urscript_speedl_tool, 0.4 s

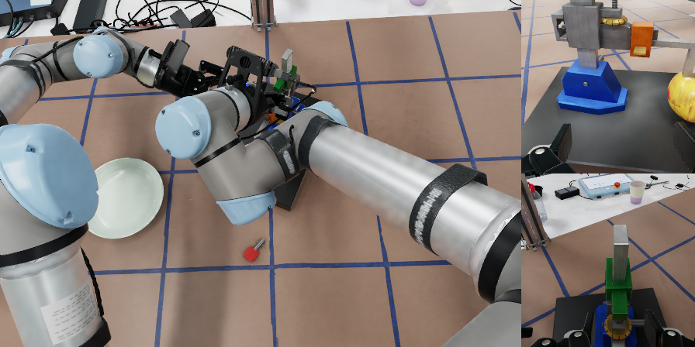R -6 605 456, 39 64 67, 87 0 -50, 47. L -106 709 499, 88 39 -28, -30 -1 -95, 89. Camera 808, -5 91 41, 100 5 0

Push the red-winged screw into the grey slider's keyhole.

speedl(in_tool([0.000, 0.000, 0.000, 0.00, 0.00, 0.00]), a=5) # right
rq_move(120) # right
speedl(in_tool([0.016, -0.053, -0.009, -0.16, 0.06, 0.07]), a=5) # left
rq_move(0) # left
